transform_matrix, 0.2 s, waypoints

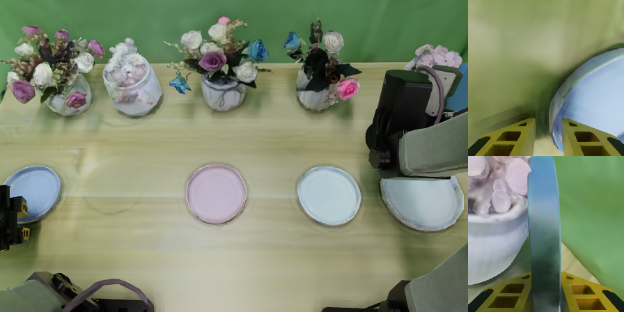R 359 -367 74, 50 -79 -34, -65 -61 45, 15. L 150 381 18, 25 3 -97, 95 19 25, 19. Camera -5 -4 575, 47 3 -88, 3 -100 -1
right matrix: 0.569 -0.651 0.503 0.359 0.004 -0.609 -0.793 -0.367 0.823 0.453 -0.343 0.074; gripper: 0.015
left matrix: -0.189 0.950 0.250 0.150 0.982 0.187 0.030 0.381 -0.019 0.251 -0.968 0.018; gripper: 0.019

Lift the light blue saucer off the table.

right matrix: 0.557 -0.646 0.522 0.367 0.013 -0.621 -0.783 -0.363 0.831 0.443 -0.338 0.077; gripper: 0.000
left matrix: -0.169 0.953 0.252 0.153 0.985 0.168 0.028 0.380 -0.016 0.253 -0.967 0.017; gripper: 0.020
